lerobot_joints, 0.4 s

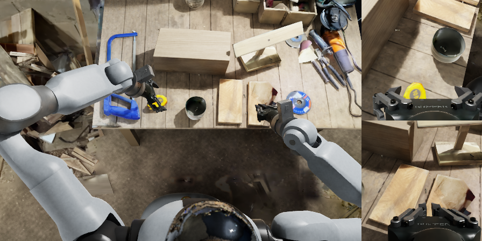R joints -53 18 -2 125 91 -41 35, 466 -263 109, 62 17 -77, 26 -97 0, 11. L joints 130 53 -61 -95 -87 19 26, 498 110 100, 12 -44 -89, -94 -33 4, 101. Camera 67 42 1169, 30 0 -95, 0 -100 0
{"right_j1.pos": -52.7, "right_j2.pos": 17.5, "right_j3.pos": -2.0, "right_j4.pos": 124.5, "right_j5.pos": 91.5, "right_j6.pos": -41.1, "right_j7.pos": 34.6, "right_grip.pos": 10, "left_j1.pos": 129.7, "left_j2.pos": 53.3, "left_j3.pos": -60.9, "left_j4.pos": -95.2, "left_j5.pos": -87.0, "left_j6.pos": 18.9, "left_j7.pos": 26.3, "left_grip.pos": 99}

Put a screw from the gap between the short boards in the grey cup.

{"right_j1.pos": -13.7, "right_j2.pos": 19.5, "right_j3.pos": -38.6, "right_j4.pos": 117.8, "right_j5.pos": 106.5, "right_j6.pos": -41.6, "right_j7.pos": 41.6, "right_grip.pos": 10, "left_j1.pos": 129.6, "left_j2.pos": 53.2, "left_j3.pos": -60.9, "left_j4.pos": -95.3, "left_j5.pos": -86.9, "left_j6.pos": 18.9, "left_j7.pos": 26.2, "left_grip.pos": 100}
